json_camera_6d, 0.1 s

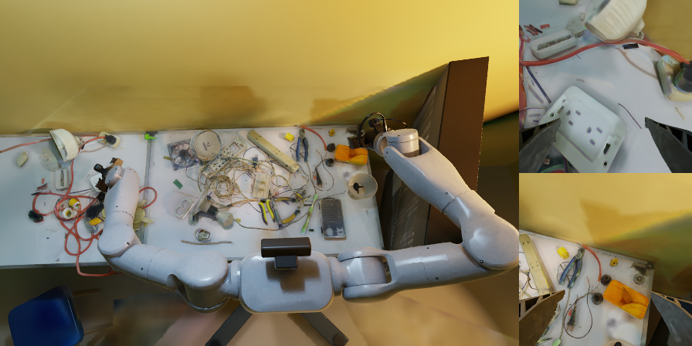R 350 -130 1105, -16 -26 95, 96 -27 8, 82. L -638 1 1333, -63 -10 77, 42 -88 23, 81. Camera 1341, -2 -31 -95
{"right": {"position": [0.350, -0.130, 1.105], "rotation": [-0.238, -0.927, -0.291, 0.959, -0.272, 0.082], "gripper": 0.082}, "left": {"position": [-0.638, 0.001, 1.333], "rotation": [-0.655, -0.472, -0.590, 0.422, -0.876, 0.233], "gripper": 0.081}}

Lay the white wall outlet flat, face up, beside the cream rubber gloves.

{"right": {"position": [0.350, -0.130, 1.105], "rotation": [-0.238, -0.927, -0.291, 0.959, -0.272, 0.082], "gripper": 0.082}, "left": {"position": [-0.657, 0.015, 1.344], "rotation": [-0.642, -0.479, -0.598, 0.407, -0.875, 0.263], "gripper": 0.082}}
